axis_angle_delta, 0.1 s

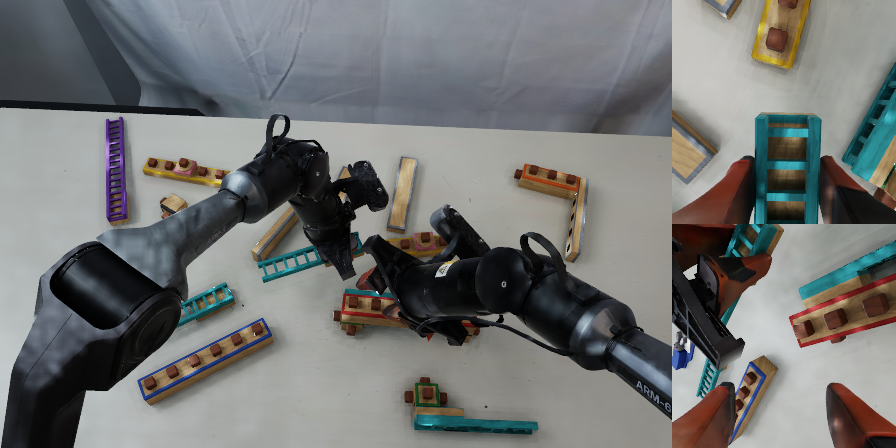R 287 -54 159, 31 51 -80, -42 -68 -60, 44. L 404 3 76, 10 -24 -97, -92 -39 0, 31. Camera -7 -9 758, 55 3 -83, 5 -100 0

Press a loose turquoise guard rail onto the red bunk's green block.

right position: 0.9 -2.1 0.2; rotation: 0.18 0.71 -0.68 19.1; gripper: 4.6
left position: 0.0 0.1 0.0; gripper: 0.0
